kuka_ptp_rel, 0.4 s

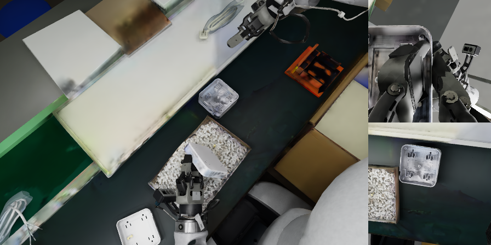R joints -15 -22 32 -120 -12 44 78, 439 -256 306, 46 11 -88, 10 -99 -7, 120. L joints 88 -48 -39 -103 -64 -26 -14, 330 45 159, 70 -71 4, 43 47 77, 2. Camera 254 143 767, 24 -25 -94, -72 -69 0

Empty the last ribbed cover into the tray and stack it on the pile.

R: GRIP(120.6)
L: PTP_REL {A1 2.39, A2 -2.39, A3 -3.43, A4 0.59, A5 -12.10, A6 3.73, A7 -9.68}
L: GRIP(0.0)
